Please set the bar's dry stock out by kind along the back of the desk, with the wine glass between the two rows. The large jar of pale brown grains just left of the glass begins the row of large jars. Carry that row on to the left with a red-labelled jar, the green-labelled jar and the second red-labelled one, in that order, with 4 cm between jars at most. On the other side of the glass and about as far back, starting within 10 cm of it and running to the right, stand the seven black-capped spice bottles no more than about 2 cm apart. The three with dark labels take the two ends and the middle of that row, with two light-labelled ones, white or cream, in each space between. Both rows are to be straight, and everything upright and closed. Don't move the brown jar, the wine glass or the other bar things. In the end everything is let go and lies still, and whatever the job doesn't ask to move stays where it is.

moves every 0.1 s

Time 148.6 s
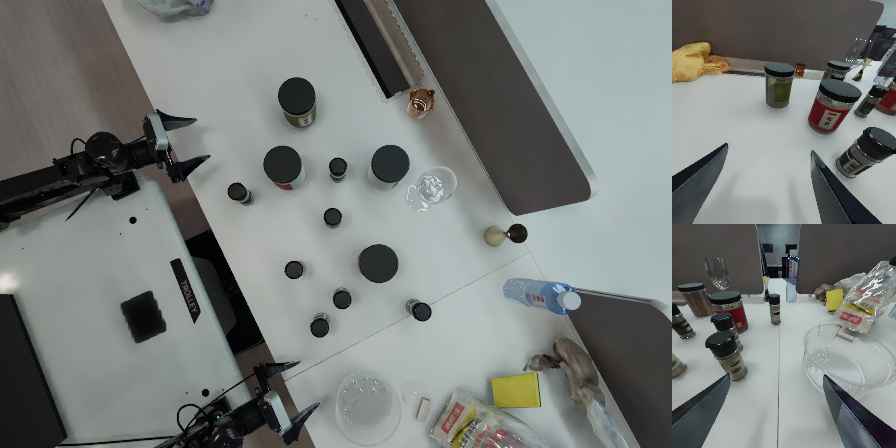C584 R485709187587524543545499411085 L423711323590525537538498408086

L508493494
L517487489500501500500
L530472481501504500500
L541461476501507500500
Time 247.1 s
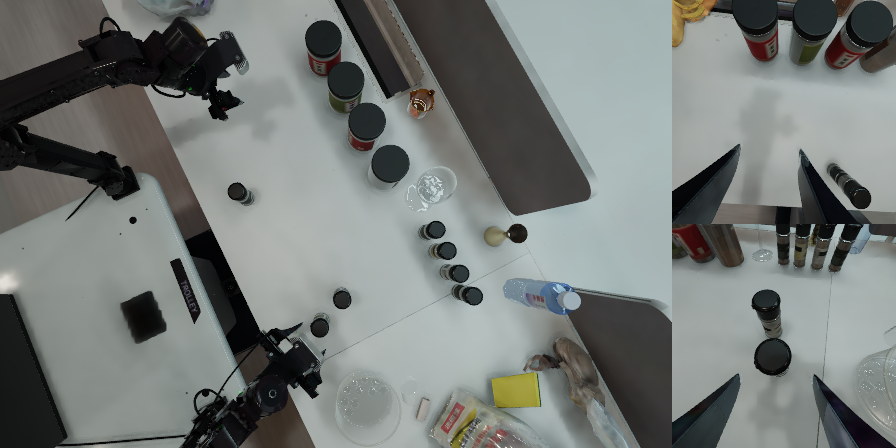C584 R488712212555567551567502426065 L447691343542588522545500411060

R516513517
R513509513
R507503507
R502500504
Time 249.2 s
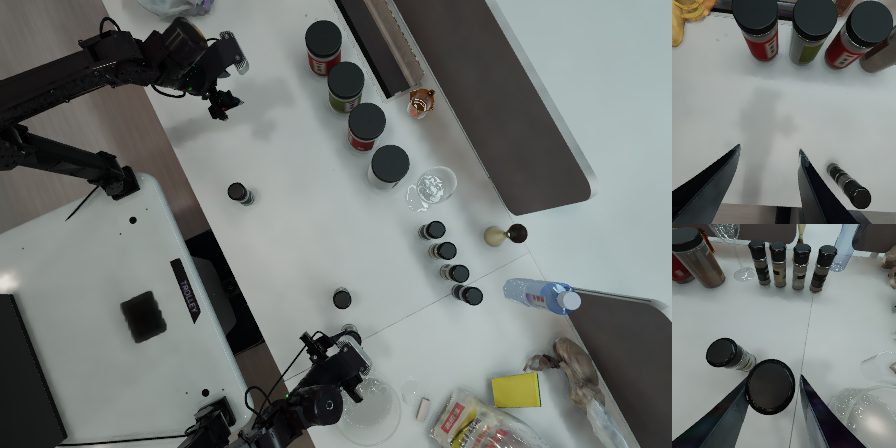C584 R512705210555567550565503424039 L447691343542588522545500411060

R567486503501497499490
R566490514501497499490
R564494521
R564497522
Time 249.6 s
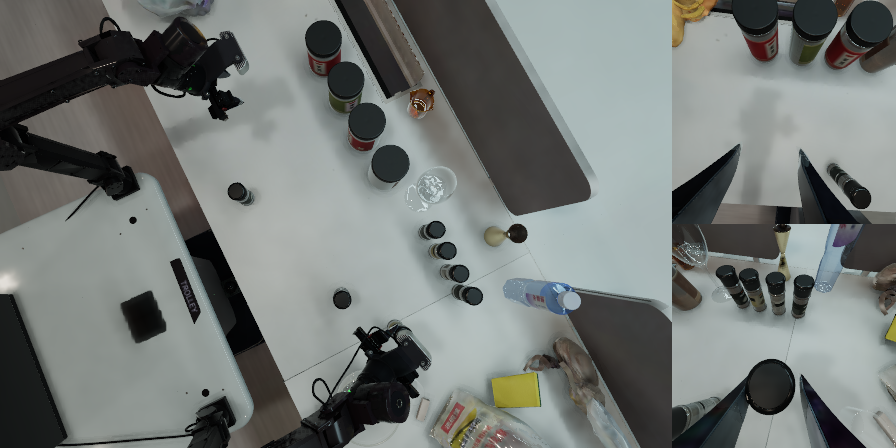C584 R539704214554567551567503425039 L447691343542588522545500411060

R565498519
R566498512
R566500506
R562501503
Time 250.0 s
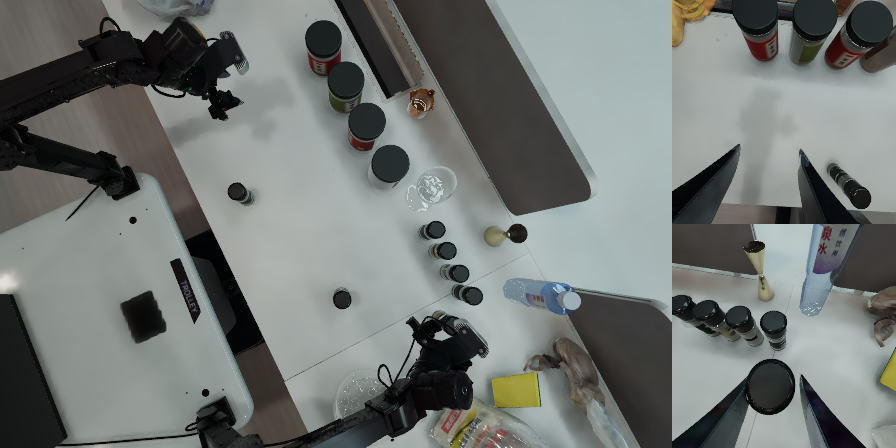C584 R566707218554567551566503425039 L447691343542588522545500411060

R557502502
R542505504
R530507507
R514509511
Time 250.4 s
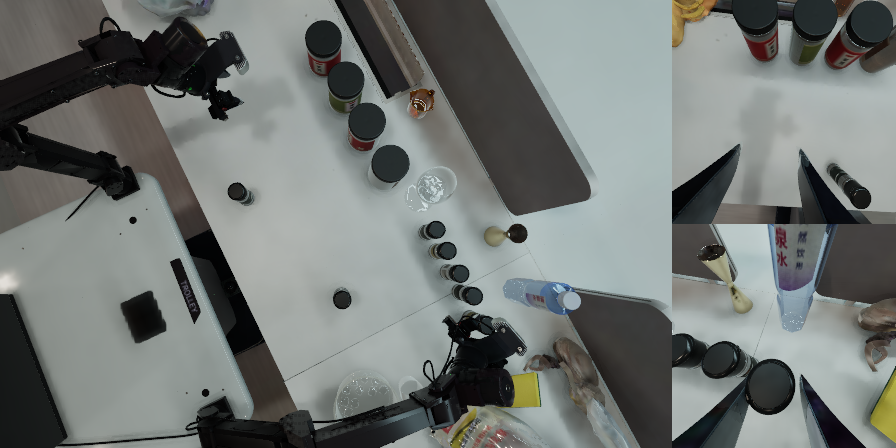C584 R583712218554567550566503425039 L447691343542588522545500411060

R504511512
R500507510
R501503508502499497490
R501500504
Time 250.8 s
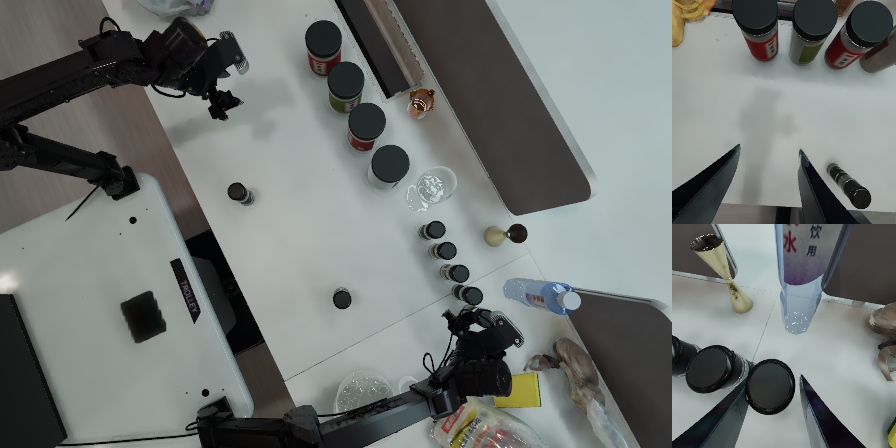C584 R583716221554566552567503426039 L447691343542588522545500411060

hold
R497499500
R497499500
R497499500
R497499500
